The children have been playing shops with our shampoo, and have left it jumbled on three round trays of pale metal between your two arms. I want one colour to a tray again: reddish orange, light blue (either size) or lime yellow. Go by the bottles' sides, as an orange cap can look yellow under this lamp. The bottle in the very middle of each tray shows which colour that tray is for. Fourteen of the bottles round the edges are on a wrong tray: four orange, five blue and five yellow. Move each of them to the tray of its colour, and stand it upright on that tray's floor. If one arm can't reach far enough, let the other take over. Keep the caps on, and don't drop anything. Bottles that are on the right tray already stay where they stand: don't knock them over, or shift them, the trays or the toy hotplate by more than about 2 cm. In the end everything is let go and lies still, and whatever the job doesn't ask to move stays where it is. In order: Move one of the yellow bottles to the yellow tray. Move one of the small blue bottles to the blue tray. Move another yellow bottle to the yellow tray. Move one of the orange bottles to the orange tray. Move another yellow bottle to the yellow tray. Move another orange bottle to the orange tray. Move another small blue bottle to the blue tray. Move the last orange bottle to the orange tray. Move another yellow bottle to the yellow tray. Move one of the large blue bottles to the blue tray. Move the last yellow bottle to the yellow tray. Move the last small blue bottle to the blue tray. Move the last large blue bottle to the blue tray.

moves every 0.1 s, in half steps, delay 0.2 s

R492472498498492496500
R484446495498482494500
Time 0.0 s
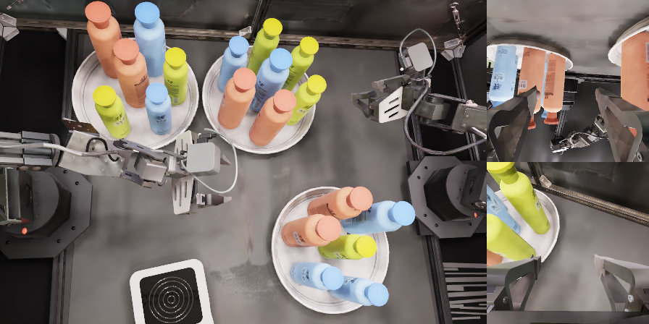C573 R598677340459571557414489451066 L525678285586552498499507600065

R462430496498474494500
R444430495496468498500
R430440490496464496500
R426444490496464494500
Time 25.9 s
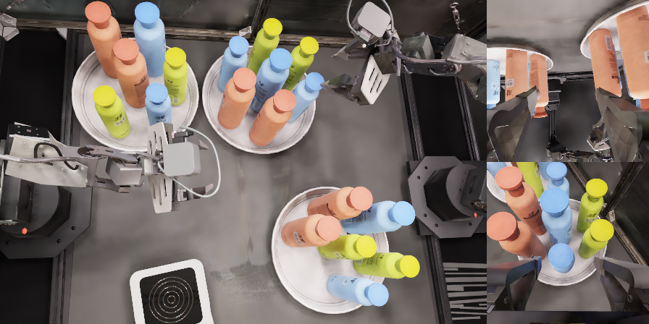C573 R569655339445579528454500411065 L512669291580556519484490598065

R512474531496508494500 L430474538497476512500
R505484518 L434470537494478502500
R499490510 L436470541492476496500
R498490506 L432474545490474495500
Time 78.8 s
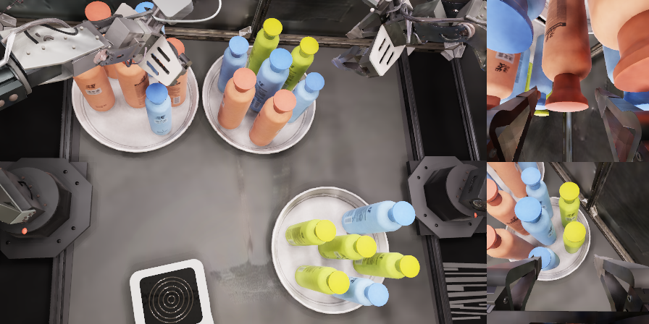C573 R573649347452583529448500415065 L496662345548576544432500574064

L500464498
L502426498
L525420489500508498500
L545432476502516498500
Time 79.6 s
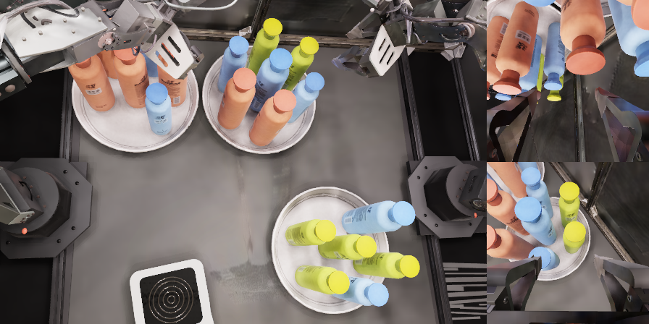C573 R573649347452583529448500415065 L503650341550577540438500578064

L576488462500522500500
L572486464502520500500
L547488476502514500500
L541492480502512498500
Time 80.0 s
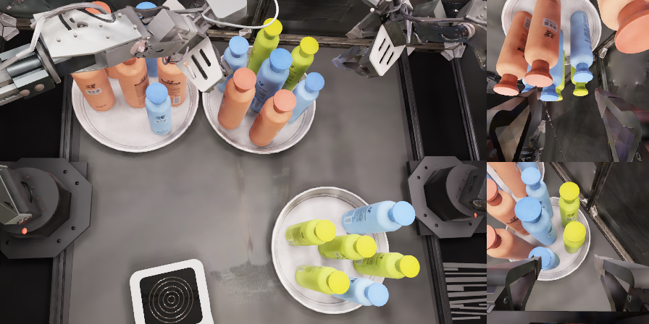C573 R573649347452583529448500415065 L516648335555577533448500585064

L539494482502510498500
L537496482500510500500
L531500488502508498500
L522508491502506498500
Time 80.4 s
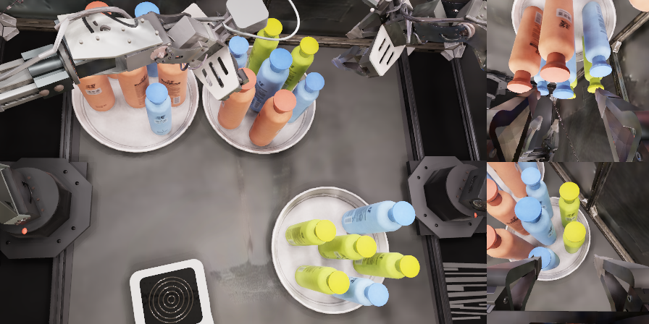C573 R573649347452583529448500415065 L523648332556577530453500588064

L520510495
L514512495
L510516495
L506516496
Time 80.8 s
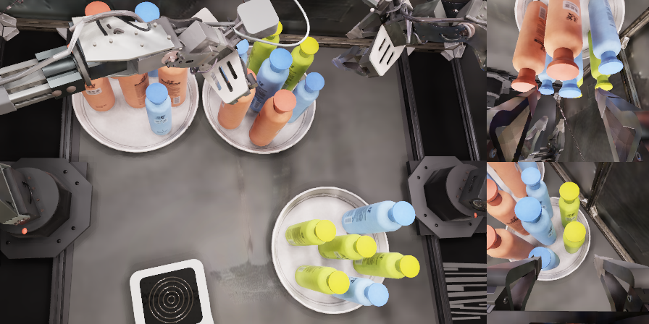C573 R573649347452583529448500415065 L527649331558576529455500589064

L504520496
L504516496
L502510496
L500506494
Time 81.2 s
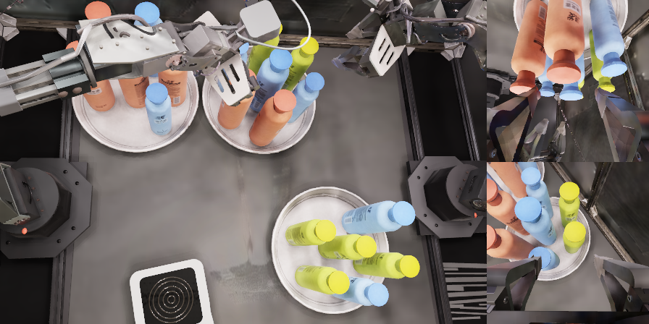C573 R573649347452583529448500415065 L528651331558576529455500589064

L500504496
L500504494
L500502494
L500502496
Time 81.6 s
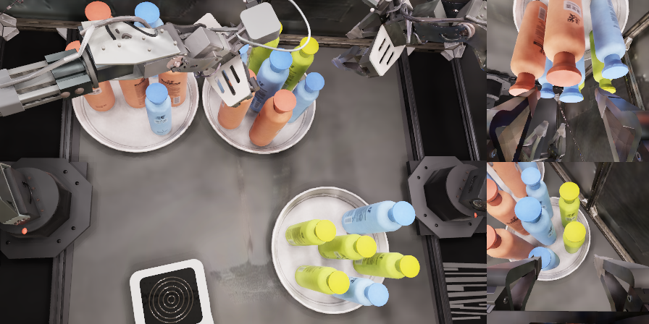C573 R573649347452583529448500415065 L528652331558576529455500589064

hold
hold
hold
hold
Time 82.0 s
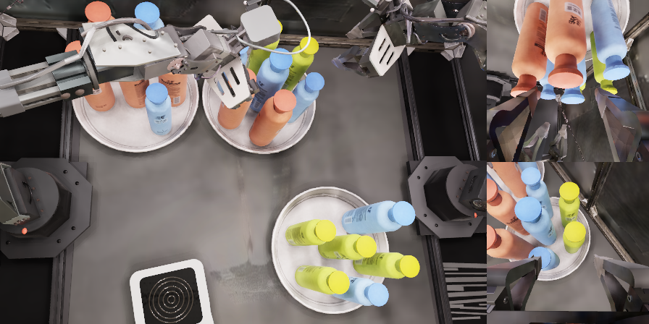C573 R573649347452583529448500415065 L528653331558576529456500590064

L508522502
L514546505
L514550505
L510540505
L506524504498500502460
L502510502498500500460
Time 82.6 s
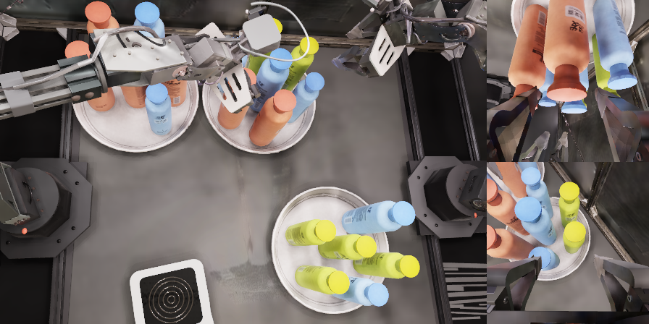C573 R573649347452583529448500415065 L530658331558576529456500590064

L498504504500500500460
L498502506500498500462
L498502504500498500462
L498502504500498500462
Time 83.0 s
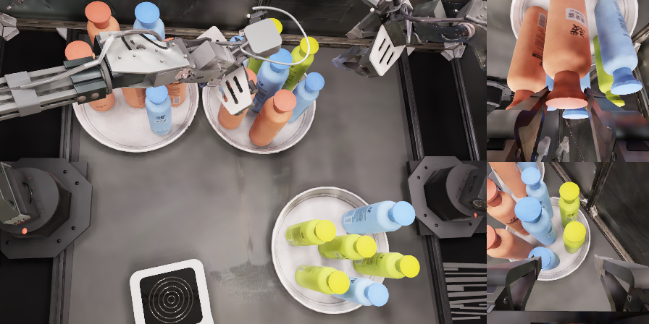C573 R573649347452583529448500415065 L531661331558576528457500590038

L498484504
L498464502
L498428502
L502392504
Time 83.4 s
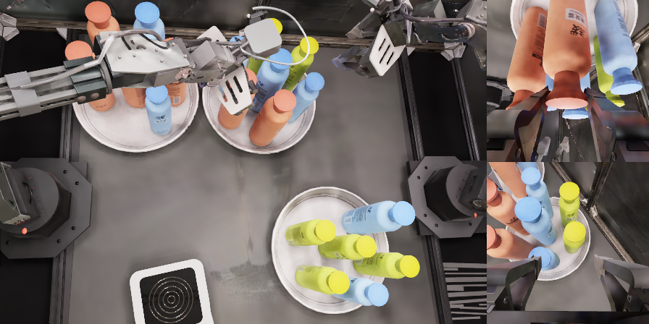C573 R573649347452583529448500415065 L531661331558577528457500590038

L506400506502498492490
L506426504505498490490
L506450500504500492490
L506454502505500490490
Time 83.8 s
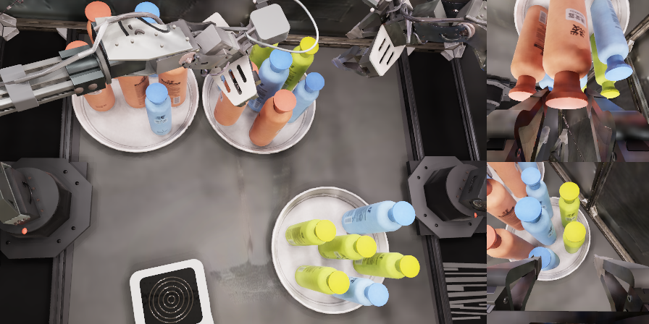C573 R573649347452583529448500415065 L530653332555579527457500590038

L506456502505500490490
L506458502505500490490
L504466500502500492490
L502480500
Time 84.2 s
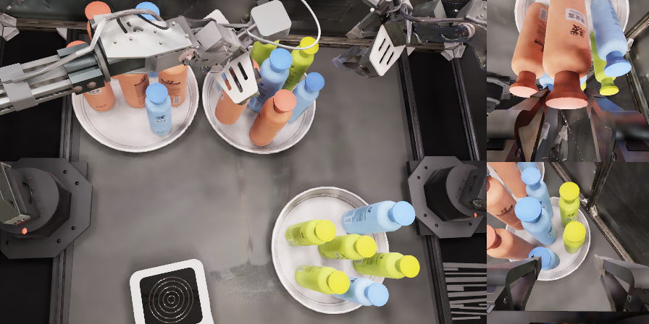C573 R573649347452583529448500415065 L530651332556579527456500590038

L500490498
L500494500
hold
hold
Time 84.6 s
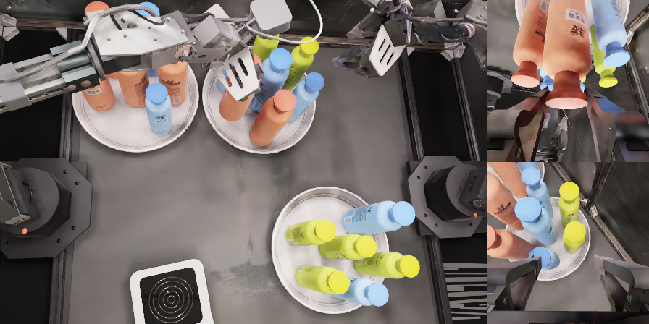C573 R573649347452583529448500415065 L530647332558577528456500590038

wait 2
L481500481502502500490
L462502460502504500490
L449506443500506502490
L443514437498508502490
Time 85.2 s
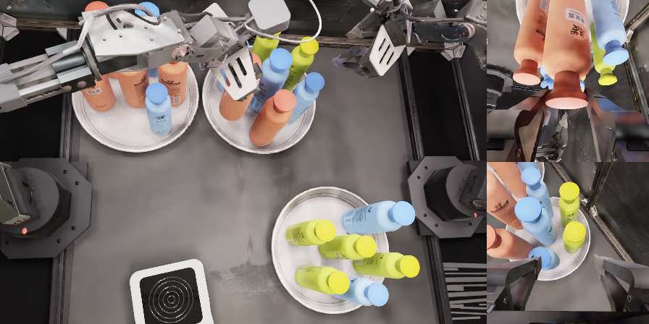C573 R573649347452583529448500415065 L530646331558576528456500590038

L439520437498508504490
L437520439498506504490
L435522439498508506490
L437524441498508506490
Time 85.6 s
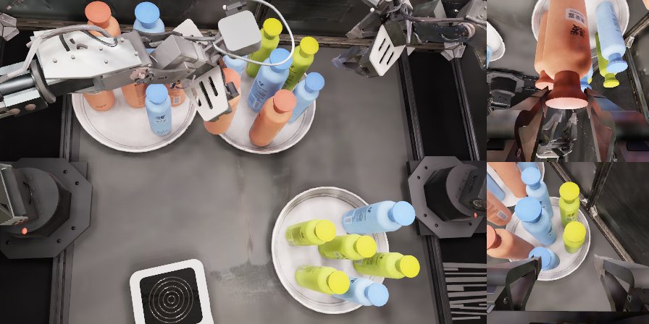C573 R573649347452583529448500415065 L520644322561575526460500592038

L435526445498506506490
L433528446498506508490
L428530452498504508490
L426530458498504508490
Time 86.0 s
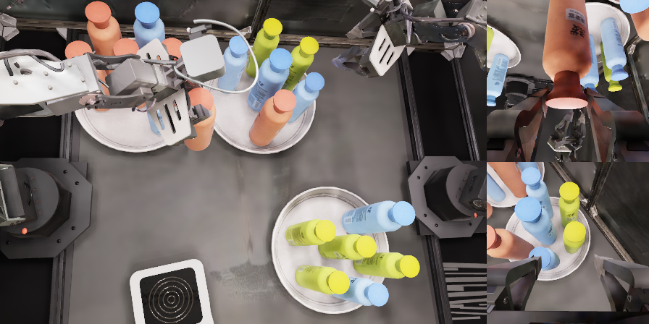C573 R573649347452583529448500415065 L508643310563574524465500594038

L423530472498498508490
L421530480497494510490
L420530496495486510490
L419532510495482510490
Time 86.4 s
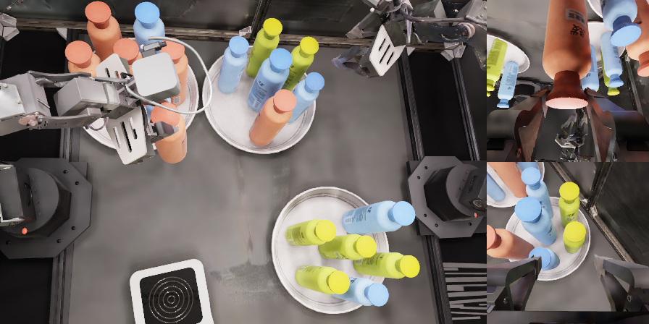C573 R573649347452583529448500415065 L494643303564573523466500594038

L422532530497472510490
L426532544497464510490
L437532557495460510490
L444532567495456512490
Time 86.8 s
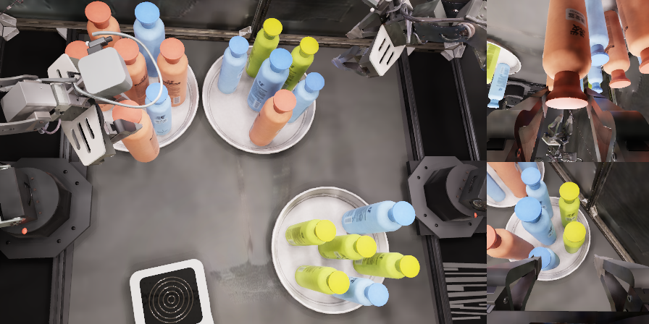C573 R573649347452583529448500415065 L482643304562573528458501591038

L456536574493458512490
L464534576493462510490
L477550561493470510490
L488562545493480510490
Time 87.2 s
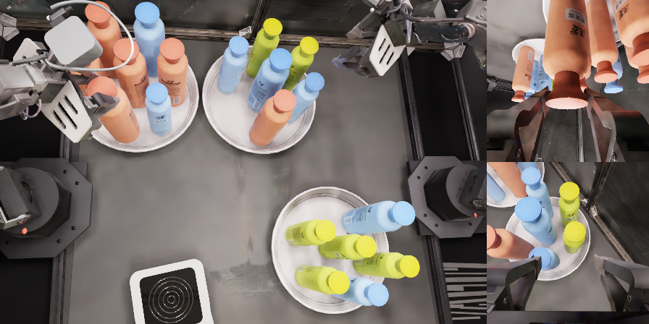C573 R573649347452583529448500415065 L472643314554573542437501578038

L499574522493492510490
L501574512494496508490
L502568506492498508490
L502560506494498508490
